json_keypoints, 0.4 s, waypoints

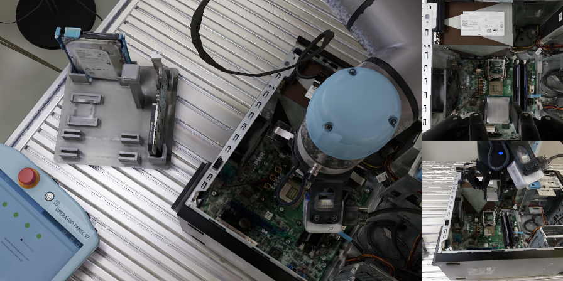R 470 -83 216, -12 1 -99, 4 100 0, 37. Camera 710 -107 951, -26 -16 -95, -51 86 0
{"arm": {"points": [483.9, -84.1, 335.2, 468.6, -111.9, 216.0, 471.1, -55.0, 216.0]}}

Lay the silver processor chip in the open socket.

{"arm": {"points": [489.1, -87.3, 206.2, 474.2, -96.4, 87.0, 475.1, -76.5, 87.1]}}
